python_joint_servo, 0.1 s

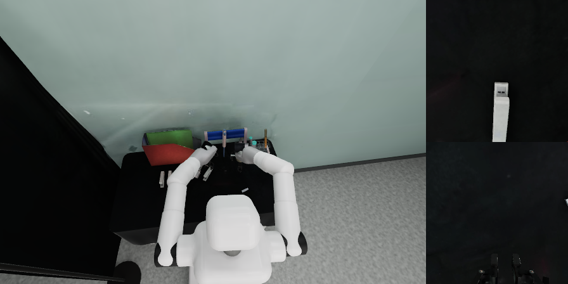R joints 97 12 -133 -51 -128 -38 -57, 536 -161 82, -1 -7 -100, -98 22 -1, 18. L joints -90 -3 130 -28 62 -65 8, 571 60 85, 7 -4 -100, 50 86 0, 44. Camera -119 52 1247, 62 -3 -79, -7 -100 -2
right.servo_j([1.691, 0.204, -2.324, -0.889, -2.237, -0.665, -1.003])
right.gripper.move(0.018)
left.servo_j([-1.567, -0.055, 2.274, -0.490, 1.086, -1.132, 0.148])
left.gripper.move(0.044)

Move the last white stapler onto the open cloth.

left.servo_j([-1.552, -0.075, 2.281, -0.460, 1.099, -1.132, 0.167])
